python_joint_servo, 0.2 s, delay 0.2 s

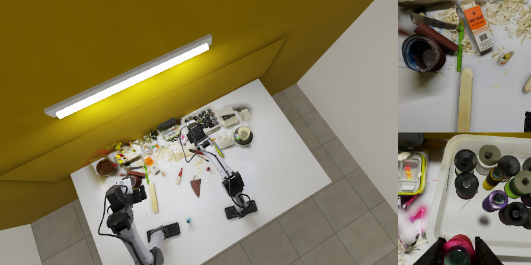R joints 18 125 113 -43 4 2, 538 -85 141, 56 10 -82, 23 -97 4, 23. L joints 12 78 98 -84 7 9, 277 288 297, 44 -4 -90, 0 -100 4, 94. Camera 205 -34 1314, 26 -7 -96, -27 -96 0
right.servo_j([0.320, 2.186, 1.978, -0.753, 0.077, 0.041])
right.gripper.move(0.023)
left.servo_j([0.205, 1.365, 1.707, -1.472, 0.127, 0.166])
left.gripper.move(0.094)

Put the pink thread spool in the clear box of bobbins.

right.servo_j([0.306, 2.223, 2.009, -0.726, 0.050, 0.033])
right.gripper.move(0.010)
